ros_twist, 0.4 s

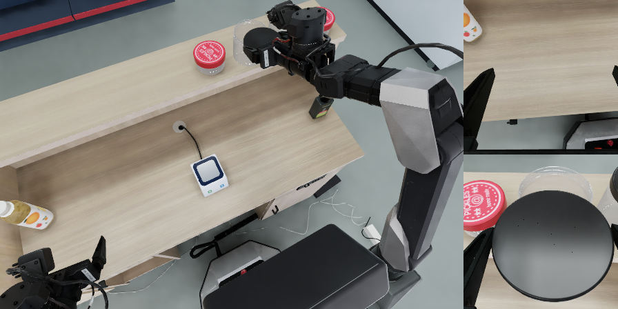R 571 -295 389, 93 0 -37, 0 -100 1, 100. L 345 314 260, 81 -11 -58, -13 -99 1, 106. Camera 152 27 846, 36 -20 -91, -48 -88 0

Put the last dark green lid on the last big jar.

right_twist: {linear: {x: 0.009, y: -0.018, z: -0.010}, angular: {x: 0.00, y: 0.00, z: 0.00}}
right_gripper: {position: 0.059}
left_twist: {linear: {x: 0.000, y: 0.000, z: 0.000}, angular: {x: 0.00, y: 0.00, z: 0.00}}
left_gripper: {position: 0.106}
